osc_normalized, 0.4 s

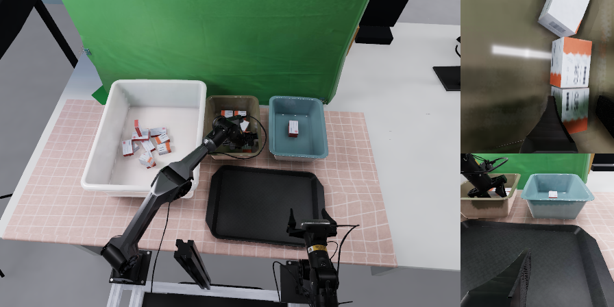R 172 -286 139, 95 5 -31, 6 -100 1, 100. L 485 -75 44, 29 -33 -90, 7 -93 37, 48. Camera -142 -46 1029, 51 3 -86, 6 -100 1

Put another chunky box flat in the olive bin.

[0.000, 0.000, 0.000, 0.000, 0.000, 0.000, -1.00, 0.010, 0.116, 0.335, 0.015, -0.108, 0.013, -0.18]
